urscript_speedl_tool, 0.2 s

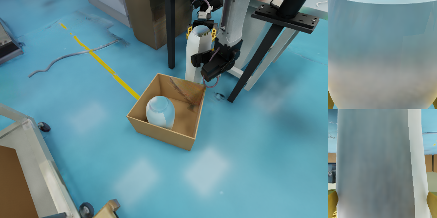R 165 468 575, -32 44 84, -93 1 -36, 94. L 158 442 661, -20 37 -90, -98 -1 22, 94. Camera 870, -6 87 50, 100 7 0

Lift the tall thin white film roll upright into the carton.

speedl(in_tool([-0.005, -0.014, 0.005, 0.06, -0.06, 0.00]), a=5) # right
rq_move(0) # right
speedl(in_tool([0.017, -0.012, 0.011, 0.02, 0.08, 0.06]), a=5) # left
rq_move(0) # left
